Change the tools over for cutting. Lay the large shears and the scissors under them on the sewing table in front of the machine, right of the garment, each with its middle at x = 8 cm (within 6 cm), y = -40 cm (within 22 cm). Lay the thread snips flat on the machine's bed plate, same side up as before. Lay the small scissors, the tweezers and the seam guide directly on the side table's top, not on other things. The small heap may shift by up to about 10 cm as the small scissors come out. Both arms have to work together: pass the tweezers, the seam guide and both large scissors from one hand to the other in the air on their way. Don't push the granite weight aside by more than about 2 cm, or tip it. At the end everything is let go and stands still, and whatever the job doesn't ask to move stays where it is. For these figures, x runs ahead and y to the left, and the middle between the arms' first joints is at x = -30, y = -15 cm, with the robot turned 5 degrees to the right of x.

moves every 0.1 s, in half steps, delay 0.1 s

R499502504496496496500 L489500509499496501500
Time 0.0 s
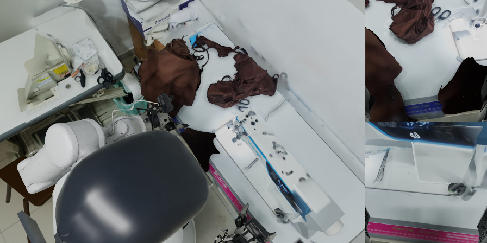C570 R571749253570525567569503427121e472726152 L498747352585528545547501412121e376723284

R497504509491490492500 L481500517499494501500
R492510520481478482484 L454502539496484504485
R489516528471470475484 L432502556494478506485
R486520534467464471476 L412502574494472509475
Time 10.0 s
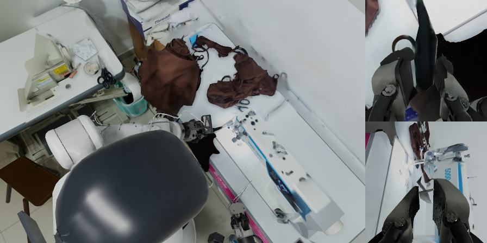C570 R543752264474512596520404518014e551683154 L524769335571566523511522403021e400736318

Re494506494 L579526432501526499490
Re494506494 L573526442500522500490
L575530442500520500490
L580534443501518499490
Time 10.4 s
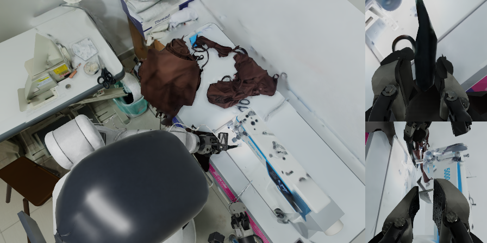C570 R543752264474512596520404518014e550684153 L540775320575566509493522403021e414740318

L576536456501512499490
L572538472500506500490
L565538482
L558536486
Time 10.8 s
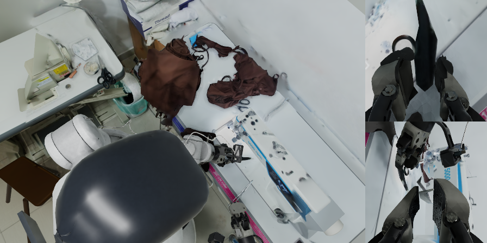C570 R543752264474512596520404518014e550684153 L555783311575566503485521403021e427742315

L538530495
L521522501
L509518506
L503514506
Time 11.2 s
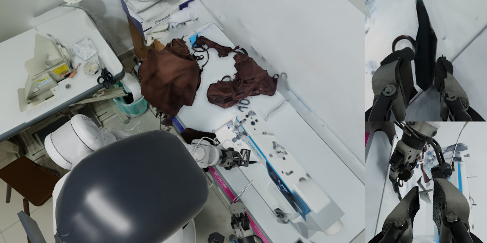C570 R543752264474512596520404518014e550684153 L561789309575566503485521403021e435742313

L500508506
L501500504
L501498504
L501498504
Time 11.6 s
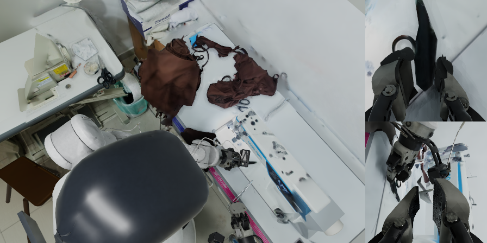C570 R543752264474512596520404518014e550684153 L561791309575566503485521404021e435742313

L501498504
L501498504
L501498504
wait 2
L500498503501500499517
L499498501500500500517
L497500500500500500512
hold
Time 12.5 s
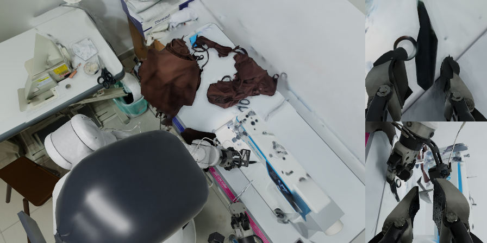C570 R543752264474512596520404518014e550684153 L562790309576565503485522404034e435742313

R497500503 L492490500
R496500507 L486478500
R492498511 L472460503492498500500
R488498516 L459448502482496499500
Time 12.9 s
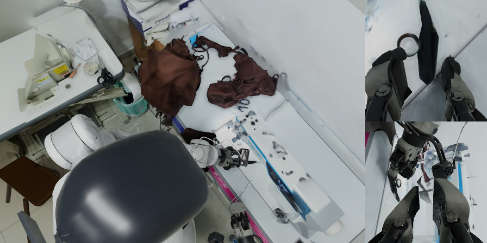C570 R543752265474513596520404518014e550684154 L559787309575566503486521403035e432742313

R482498522 L451450505465490496500
R479498527 L443458504449488498500
R474496533 L438464510445484500500
R470496537 L438462512443482498500
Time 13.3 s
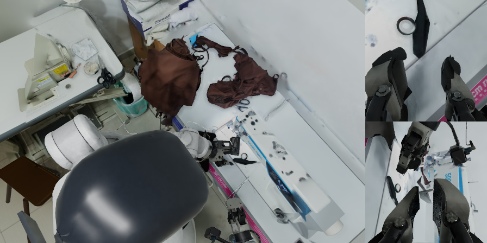C570 R540752269474513596520404518014e552684157 L549777309576564488492491401035e422742312

R464496543 L438462510439484497500
R461496546 L439462511438482498500
R458496549e515520531 L446468509442482500500
R460496550e515522531 L456470505443484498500
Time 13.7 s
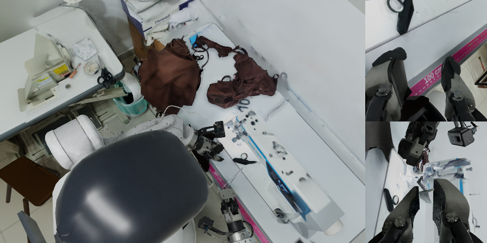C570 R534751278474513596519404518014e556686163 L537769310580553470503447415035e412742306

R461496549 L463474503443484498500
R458496549 L466476503445484500500
R461496543 L469476501445484500500
R464496540 L472476501443482498500
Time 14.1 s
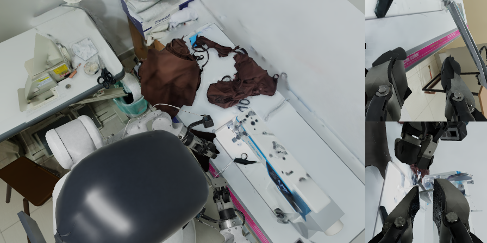C570 R527751288475513596520404518014e560690170 L530762310584536460510417445035e407742298

R471496533 L472476501441482498505
R472496529 L473478499439484500505
R479498522 L476480499445486500505
R483498517 L476482499449486501500
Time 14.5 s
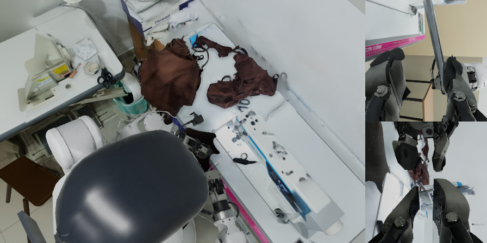C570 R522751294474513596520404518014e562692177 L525756310590516459512402487040e405740289

R488498513 L482488499463490501500
R489498512e499510504 L490494499479494499500
R493500507e497508500 L496496499490498499500
R497498503
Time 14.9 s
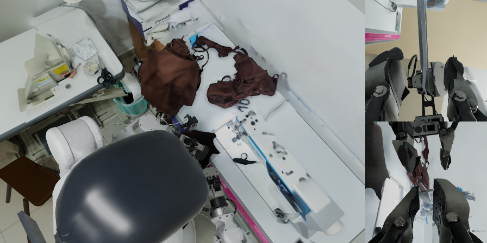C570 R520750296474513596520404518014e562694179 L522753310592507461512401510041e404739283

hold
hold
L508502497
L518504493
L532504487500500500494
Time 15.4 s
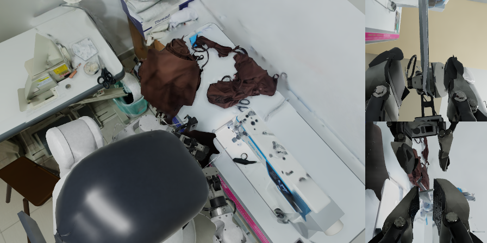C570 R520750297474512596520404518014e562694179 L522753309592507461512401511041e404739283

L541502481500500500494
L541500481500502500493
L536502482500502500495
L528500488
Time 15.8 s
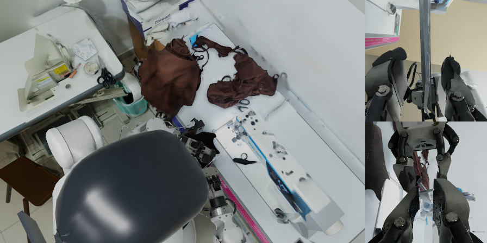C570 R519750297474512596520404518014e562694179 L530755306592507461513401511034e409740283

L521498490
L511500494501500499468
L504500496500500500468
L501500499500500500481
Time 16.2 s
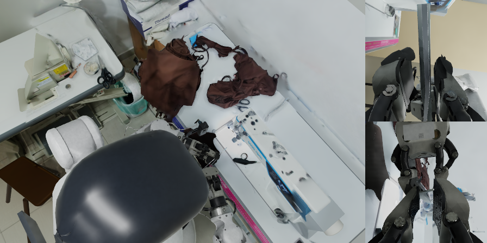C570 R520750297474513596520404518014e562694179 L533755305592507461512401511017e412741283

L501500499500500500486
L501500499500500500486
L501500499500500500487
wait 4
R499500499500500500527
R499500499500498500527
R500502497500500500521
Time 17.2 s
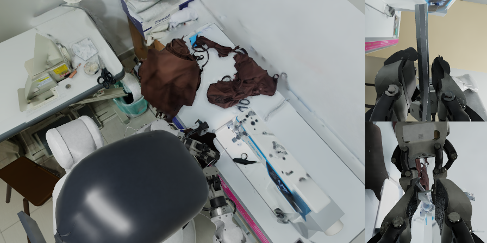C570 R519750297473512596520404518027e562694179 L533755305592507461512401511014e412741283

R503504497499502499505
R504504484
R508502472
R515502456496500507500 L486498506
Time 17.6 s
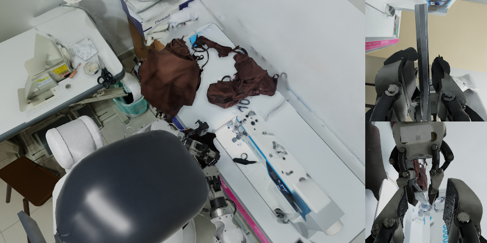C570 R520749295474512596519403517040e561693177 L533755304592507461512401511014e411741283

R517500447495502514500 L472496512e478498509
R519502463492506526500 L447498532506500503490e458494518
R514502483489508537500 L426500548509502506490
R508502494489508537500 L415500576516502512490
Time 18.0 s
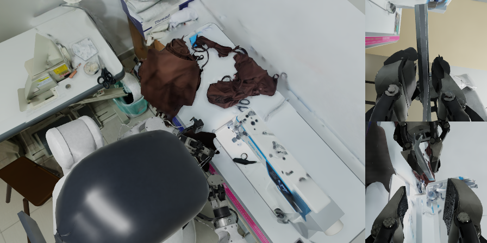C570 R523748288474511596534408520040e559691169 L526754308592508460513401510014e406740285

R506502497488506536500 L414500595524502518490
R504504499488506541500 L413496605529502519490
R506502500488508544500e490512485 L411498606529502519490
R507504501485508550500e488514483 L411498606529502519490
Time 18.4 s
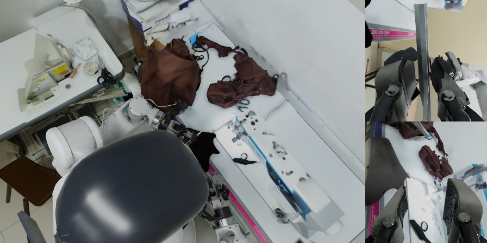C570 R524748288475512596560424525040e558691168 L508754327588525461525403494014e395737296

R509502503485510555500 L411498606529504519490e435458587
R507502504487510557500 L411498603529504519490e429444588
R507504504485510558500 L407506602527502521490
R506504506485508558500 L408506595526502519490
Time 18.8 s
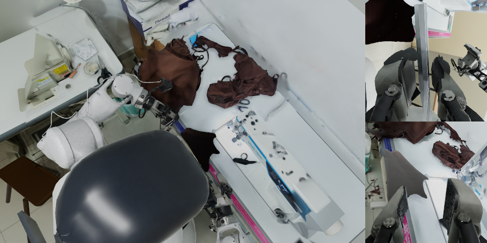C570 R526748290477512597587458526040e557693166 L490753348583544465537411474014e383729312

R504502507487506557500 L407504594526502519490e446432556
R503502508487504557500 L403504592527504521490e440422553
R503502511490504557500 L395510588527504524490
R503500514491504561500e497522506 L393510585527502521490
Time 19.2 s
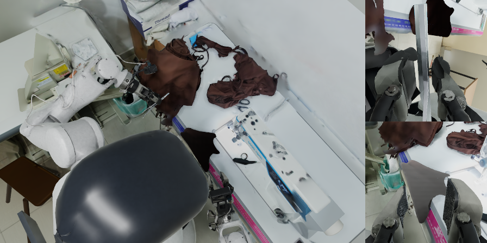C570 R528748291476512596597496524040e557694167 L473754364576559472546421459014e374718321

R499502516491502564500e496526507 L388510587527502521490e461434521
R500504517493502565508 L385510581527502521490e458426518
R499504518493500565508 L380514576526504522490
R499504521497498564509 L380518567524502521490
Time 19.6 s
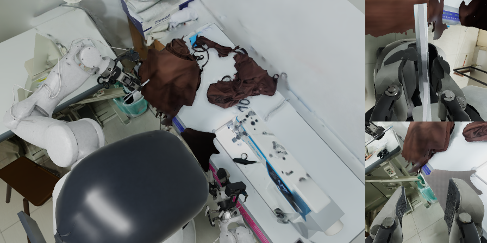C570 R528747296474504596585548521045e557698170 L447756383564575485556441442014e367705325

R498502523498498562505 L384516563526502519490e474452495
R498504523498498562507 L385516553524502518490e473448491
R495504523500496564505 L383520546524502521490
R496506521500498558506e492536526 L386522537523502519490
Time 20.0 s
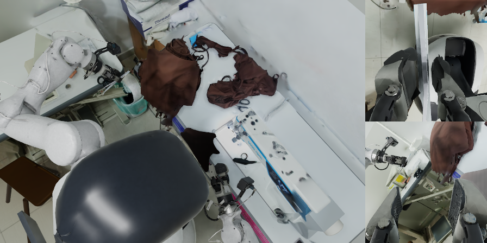C570 R528746301473492596553582522054e558703177 L424760395553585499561461431014e362697323

R496506518500498552500e490536521 L389522529523502517490
R497506511499498538500 L379526519524502518490e484490459
R497506509499498521500 L369530512527502521490e485494449
R500504503499500510500 L367536497526502519490
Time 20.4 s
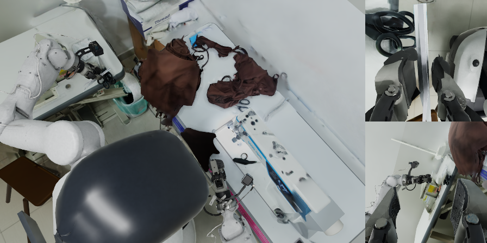C570 R527747304475484595525594523058e557708181 L403765401543589512562480424014e360696317

R499506499 L377538484524502518490
R499506496 L391538481521502515490
R499506496e491510489 L408534483519502510490e495498456
R499506496e491512489 L419540486517500508490e494488469
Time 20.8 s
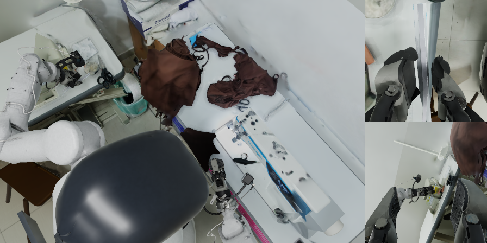C570 R527747305475483595522595523058e557709182 L374773399529591530561507421014e359701303

R503502497 L415550479513500512490
L442562483507500507490
L472568489e499494516
L491552494e492478526
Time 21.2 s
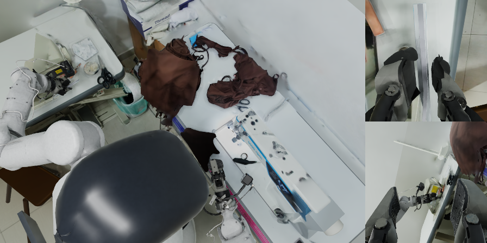C570 R527747304475483595521595522058e556710181 L360782396523590538560518422014e359701299

L489536492
L494524497
Re491510492 L500520503
Re491510492 L503510503e495482514
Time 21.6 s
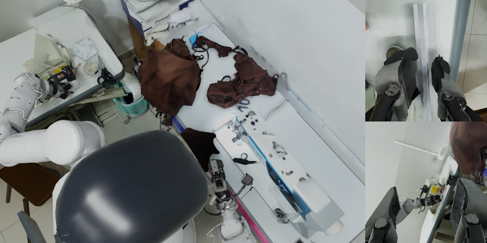C570 R527747304475483595521595522058e556710181 L359791395524589538560517422014e358699303

L503502503e492478511
L499502496
hold
hold
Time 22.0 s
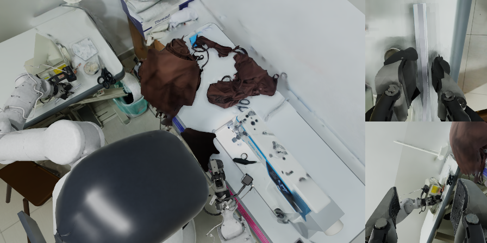C570 R527747304476483596521595522058e555711180 L359792395524589538560517422014e358697304

hold
hold
hold
L500498500500500500516
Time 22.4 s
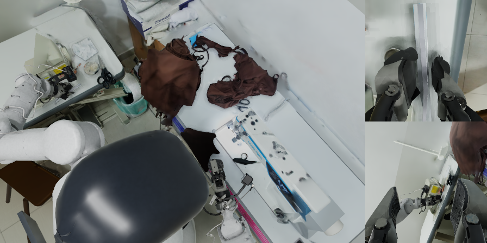C570 R527747304476483595521595522058e555711180 L359792395524589538560517422014e358697304

L500498500500500500516
L500498500500500500512
Le493476510
L499484501e489464509
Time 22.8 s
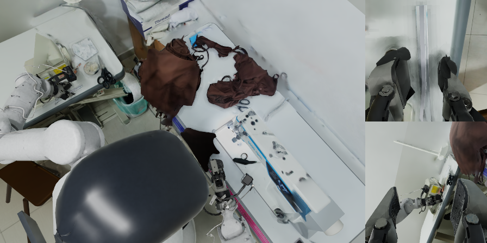C570 R527747304476483596521595522058e555711180 L359792396524589538560517422028e357696304

L497474494
L501450501500496500500
L506432503501494499500
L527448509500478497512e493474479
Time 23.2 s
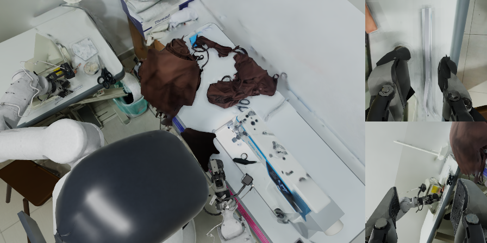C570 R527747304476483596521595522058e555711180 L359786396524590537561517422028e356691304

L547472518500460494512e498498482
L573488523498448490522
L584494525497440489516
L594494529498440487523
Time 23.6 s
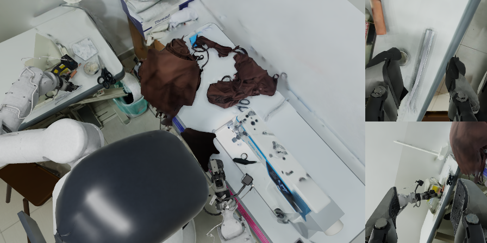C570 R527747304476483596521595522058e555711180 L368779400512590543584514447049e356692301

L595498528498438487516
L594500527497438486523
L598498528498440484516
L590498528498444487521
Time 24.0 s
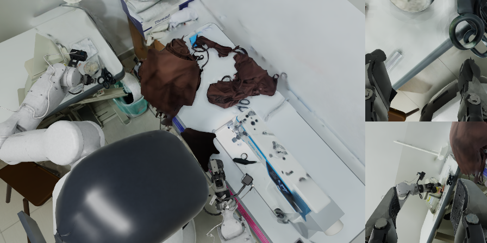C570 R527747304476483596521595522058e555711180 L384778406497590544600507493076e360702306

L585498524497448489514
L561498517498464493512
L544500512500480494506
L518504504499490499500e516520510
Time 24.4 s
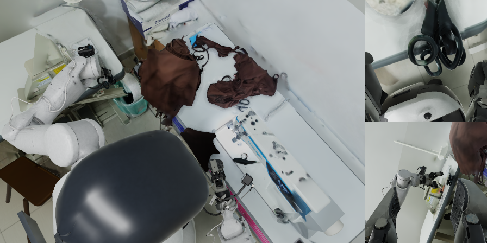C570 R527747304476483595521595522058e555711180 L397777410489591541597501524095e366710315

L506504500e510514501
L503506494
L500506494
L500506494
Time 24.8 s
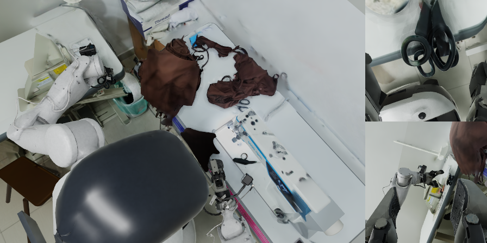C570 R527747304476483595521595522058e555711180 L399777411488591541596500528097e368712316

L500504497
L500504497
hold
hold
hold
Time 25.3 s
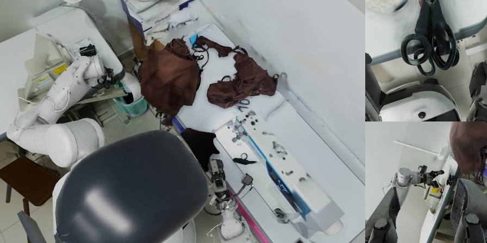C570 R527747304476483596521595522058e555711180 L399778411488591540596500528097e368713317

hold
L500512506500498500500
L500524511500496500500
L503536517501494499500
L505544521501494499500e534538508
L503544511e533538501
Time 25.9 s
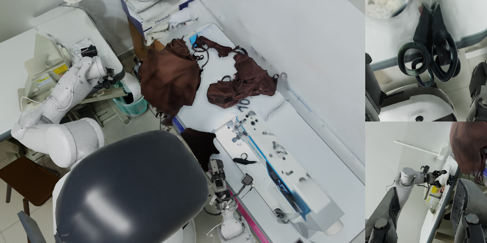C570 R527747304476483596521595522058e555711180 L399782413487591540595500531097e370715318

L506538503
L503524500
L503516500
L503508500500500500466
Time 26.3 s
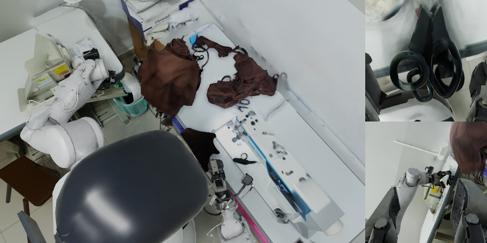C570 R527747304476483596521595522058e555711180 L399789414487591540595500532097e375720318

L503504500500500500466e510510498
L501502501500500500478e508510497
L503500500499500499484
L501500499499500499484
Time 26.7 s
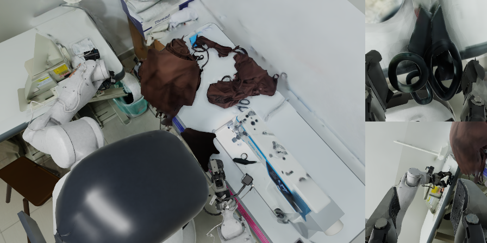C570 R527747304476483596521595522058e555711180 L399790415486591540595500532081e376721318

L501502499499500499484
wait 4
L501488499
L503474497
L503448500
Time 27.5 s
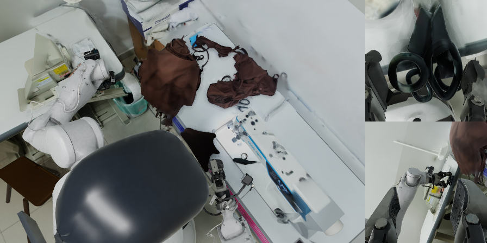C570 R527747304476483596521595522058e555711180 L399790414487591539595500532080e376721318

L503430503
L516426501510506498490e491496483
L528430497514512497490e495508470
L563432483524524487490
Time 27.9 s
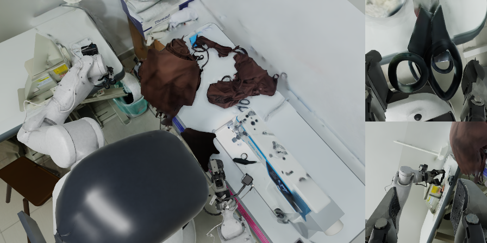C570 R527747304476483596521595522058e555711180 L401779413488591540595499531080e373718317

L587428479534536482490
L605436460532540475490
L611440451531542471490
L601454447522538468490
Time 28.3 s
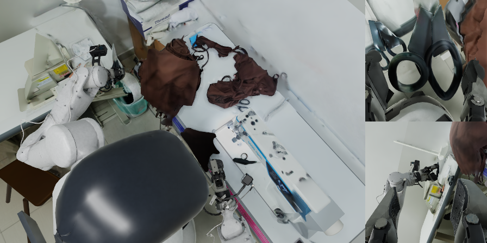C570 R527747304476483596521595522058e555711180 L422764407516579559598480501080e374722301

L588466446514532469490
L588472443511532466490
L595474436509534464490
L598480425504534462490
